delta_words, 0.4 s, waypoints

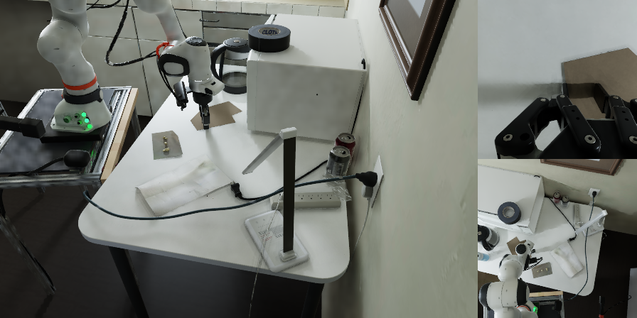R -136 782 1148, 1 100 4, -21 -4 98, 40. Camera 795, 0 64 76, 100 0 0

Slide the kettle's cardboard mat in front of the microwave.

R left 42 down 5 away 29 tipnear 1 cw 6 tipleft 1 close 1
